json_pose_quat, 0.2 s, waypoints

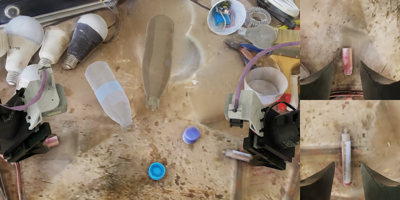R 256 -280 35, 14 47 -87, 96 -28 1, 42. L 287 123 38, 23 -68 -70, -95 -33 0, 42. Camera -12 8 703, 49 -12 -86, -6 -99 10
{"right": {"position": [0.256, -0.280, 0.035], "rotation": [0.151, -0.772, -0.582, -0.206], "gripper": 0.042}, "left": {"position": [0.287, 0.123, 0.038], "rotation": [0.226, 0.750, -0.535, 0.316], "gripper": 0.042}}

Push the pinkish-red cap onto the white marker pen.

{"right": {"position": [0.256, -0.273, 0.027], "rotation": [0.156, -0.775, -0.579, -0.200]}, "left": {"position": [0.286, 0.124, 0.027], "rotation": [0.221, 0.763, -0.525, 0.306]}}
